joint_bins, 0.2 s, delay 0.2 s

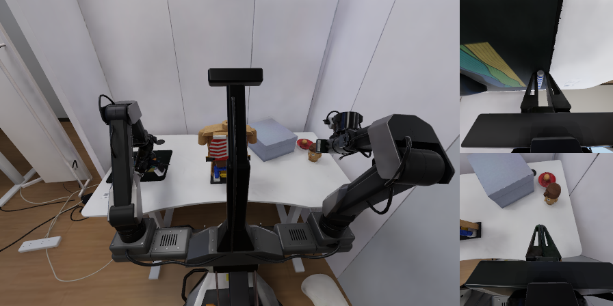R joints -11 60 -25 -2 4 -2, 247 -366 221, 76 -8 -64, -12 -99 -1, 0. L joints 8 123 -54 10 23 102, 312 443 17, 2 42 -91, -100 6 1, 14. Camera -367 25 673, 79 -2 -61, -3 -100 0

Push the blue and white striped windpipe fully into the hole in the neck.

128 128 128 128 128 128 0 129 122 126 135 126 129 0
